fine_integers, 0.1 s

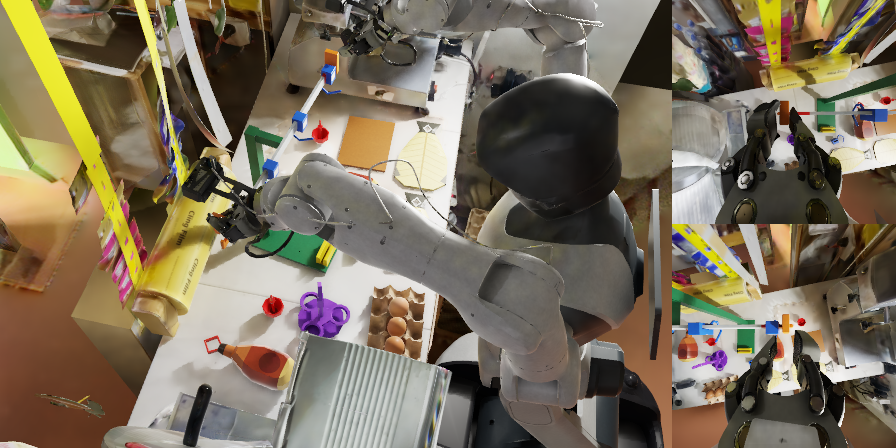R 486 -307 431, 70 -10 -71, -14 -99 0, 22. L 577 172 432, 70 -10 -71, -13 -99 0, 12. Camera 239 700 1335, 14 -53 -84, -97 -26 1
48596,-30698,43121,28430,-2000,11806,2248,57665,17233,43152,28519,-1904,11692,1218

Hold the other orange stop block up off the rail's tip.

48591,-30700,43128,28432,-2001,11803,2364,57692,17219,44567,28501,-1919,11732,0
